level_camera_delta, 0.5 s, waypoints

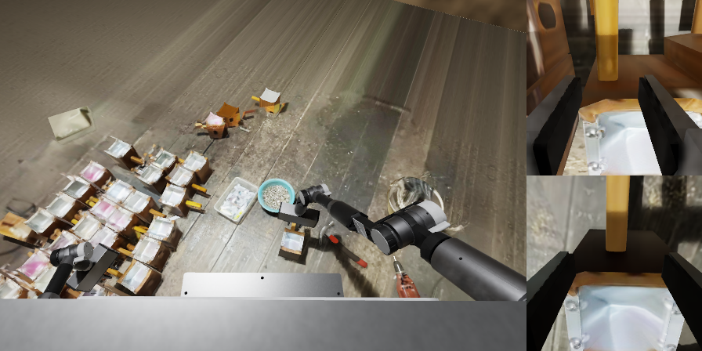R 137 1059 346, 0 100 0, 97 0 -25, 44. L -594 1049 147, 0 100 0, 47 0 88, 28. Base. Camera 1226, 0 87 49, 100 0 0

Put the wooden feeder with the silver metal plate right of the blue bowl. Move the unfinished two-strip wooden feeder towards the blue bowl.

R501576500500500500499 L502569498500500500499 B500500500
